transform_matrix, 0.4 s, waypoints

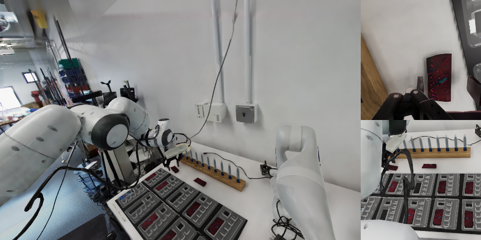R 638 342 26, 0 1 -100, -99 12 0, 62. Camera 290 -402 644, 50 80 -34, 81 -57 -16
matrix: -0.125 -0.992 -0.002 0.638 -0.992 0.125 0.012 0.342 -0.012 0.003 -1.000 0.026; gripper: 0.062

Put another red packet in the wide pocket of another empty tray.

matrix: -0.100 -0.995 0.000 0.644 -0.995 0.100 0.000 0.343 0.000 0.000 -1.000 0.015
